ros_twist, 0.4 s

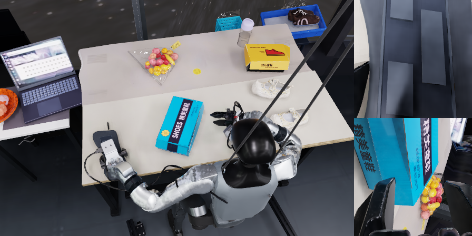R 269 39 145, 40 80 -45, 22 39 89, 39. L 220 471 20, 72 21 -66, 28 -96 0, 81. Camera -326 255 1088, 55 -6 -84, -11 -99 0

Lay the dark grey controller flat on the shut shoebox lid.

right_twist: {linear: {x: 0.000, y: 0.000, z: 0.000}, angular: {x: 0.00, y: 0.00, z: 0.00}}
right_gripper: {position: 0.038}
left_twist: {linear: {x: -0.001, y: 0.001, z: 0.093}, angular: {x: 0.00, y: 0.00, z: 0.00}}
left_gripper: {position: 0.058}
